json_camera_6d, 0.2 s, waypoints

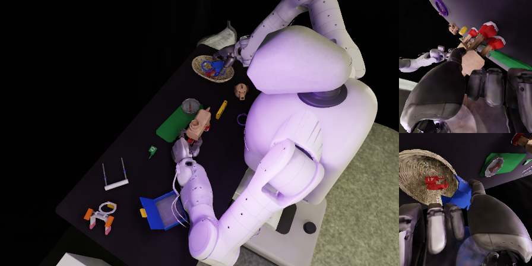R 101 -327 1262, -28 58 76, 26 81 -52, 65, tips -57 -58 202, -57 -140 202, -26 -77 96, -5 -81 91, 14 -87 80. L -30 19 1117, 40 -42 81, -89 -40 23, 55, tips -48 64 200, -49 131 199, -22 72 103, -2 75 100, 16 82 87. Camera 1045, 0 -51 -86
{"right": {"position": [0.101, -0.327, 1.262], "rotation": [0.924, -0.051, 0.378, 0.259, 0.812, -0.524], "gripper": 0.065, "thumb": [-0.057, -0.058, 0.202], "index": [-0.057, -0.140, 0.202], "middle": [-0.026, -0.077, 0.096], "ring": [-0.005, -0.081, 0.091], "little": [0.014, -0.087, 0.080]}, "left": {"position": [-0.030, 0.019, 1.117], "rotation": [-0.234, 0.814, 0.532, -0.885, -0.405, 0.230], "gripper": 0.055, "thumb": [-0.048, 0.064, 0.200], "index": [-0.049, 0.131, 0.199], "middle": [-0.022, 0.072, 0.103], "ring": [-0.002, 0.075, 0.100], "little": [0.016, 0.082, 0.087]}}

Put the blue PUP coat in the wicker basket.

{"right": {"position": [0.114, -0.355, 1.295], "rotation": [0.944, 0.040, 0.327, 0.143, 0.845, -0.516], "gripper": 0.047, "thumb": [-0.057, -0.058, 0.202], "index": [-0.057, -0.140, 0.202], "middle": [-0.026, -0.077, 0.096], "ring": [-0.005, -0.081, 0.091], "little": [0.014, -0.087, 0.080]}, "left": {"position": [-0.030, 0.018, 1.117], "rotation": [-0.234, 0.814, 0.532, -0.885, -0.405, 0.230], "gripper": 0.039, "thumb": [-0.048, 0.063, 0.200], "index": [-0.048, 0.131, 0.199], "middle": [-0.022, 0.072, 0.103], "ring": [-0.002, 0.075, 0.100], "little": [0.016, 0.082, 0.087]}}
